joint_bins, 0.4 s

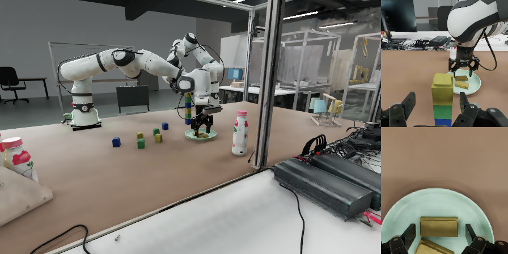R joints -121 -71 145 -52 35 117 23, 590 0 23, 5 1 -100, 13 -99 0, 80. L joints 18 -46 -99 -143 49 147 -131, 284 89 208, 94 2 -34, 3 -100 1, 73. Camera 1441 -610 386, -81 51 -29, 53 85 0

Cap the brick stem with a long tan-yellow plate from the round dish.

128 126 129 129 128 129 128 232 129 128 128 128 129 129 128 209
